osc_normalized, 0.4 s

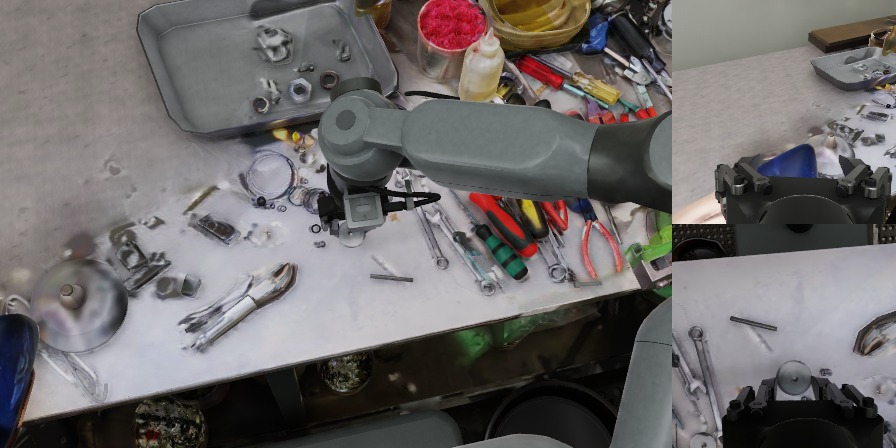R 479 -94 53, 1 1 -100, 6 100 1, 41. L 303 456 253, 77 -30 -56, -38 -93 -2, 89. Camera 91 14 1166, 34 -7 -94, -22 -98 0

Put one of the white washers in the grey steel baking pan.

[0.659, -0.161, 0.236, 0.058, -0.108, -0.298, 1.00, 0.000, 0.000, 0.000, 0.000, 0.000, 0.000, -1.00]
